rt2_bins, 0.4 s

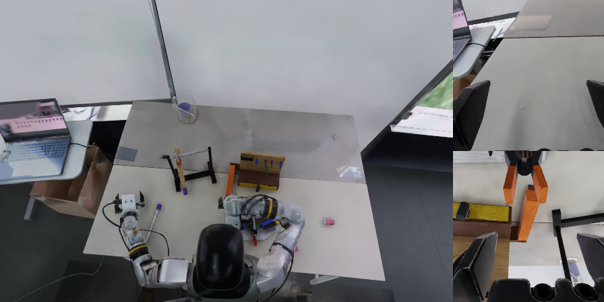R 277 -22 157, 49 8 -87, -9 100 4, 67. L 319 406 63, 90 32 -30, 26 -94 -22, 81. Camera -90 -17 1136, 51 2 -86, 4 -100 0

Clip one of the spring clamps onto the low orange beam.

0 127 130 127 123 128 129 47 128 128 128 128 128 128 0
